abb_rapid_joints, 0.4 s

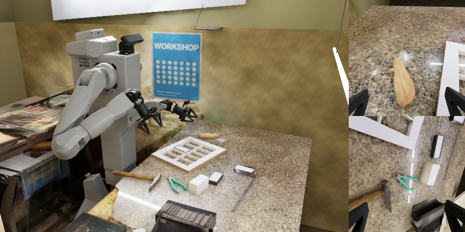R joints -6 -57 18 151 66 -54 99, 370 -209 239, 58 0 -81, 81 0 58, 89. L joints -33 17 7 -136 21 33 -9, 428 289 132, 94 0 -35, 0 -100 0, 90. Torso joints -151. Base. Head -6 50. Camera 1046 -1594 873, -35 87 -34, 93 38 0
T_ROB_R: MoveAbsJ [-6.3,-56.7,18.5,151.3,65.7,-54.4,99.2], vmax, fine, tool0;
T_ROB_R: g_MoveTo 89.2;
T_ROB_L: MoveAbsJ [-33.3,16.9,7.1,-136.4,21.2,33.5,-8.6], vmax, fine, tool0;
T_ROB_L: g_MoveTo 89.6;
Set_torso [-151.2];
Set_base [0.0,0.0,0.0];
Set_head [-6.1,50.0];

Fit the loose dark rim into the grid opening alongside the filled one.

T_ROB_L: g_MoveTo 89.4;
Set_base [19.8,-2.3,0.0];
